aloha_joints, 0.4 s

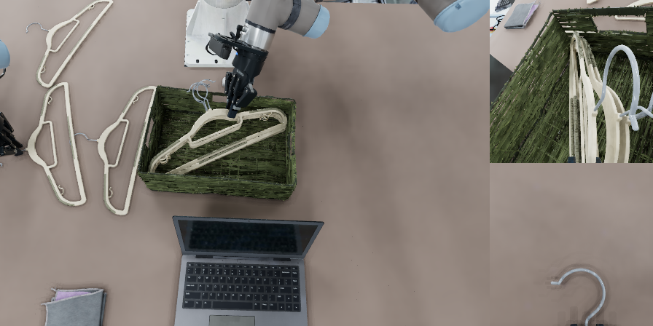R joints 51 -94 93 -56 123 -238, 427 -579 19, 0 0 -100, -96 -29 0, 20. L joints -13 -122 -103 -117 -68 -5, 386 10 130, 55 -32 -77, -82 -37 -43, 19. Camera 855 -11 824, -42 7 -91, 5 100 5
[-0.227, -2.126, -1.790, -2.035, -1.183, -0.081, 0.22, 0.891, -1.644, 1.615, -0.984, 2.140, -4.155, 0.23]

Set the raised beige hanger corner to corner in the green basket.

[-0.204, -2.088, -1.923, -1.939, -1.153, -0.086, 0.21, 0.885, -1.640, 1.602, -0.972, 2.137, -4.149, 0.23]
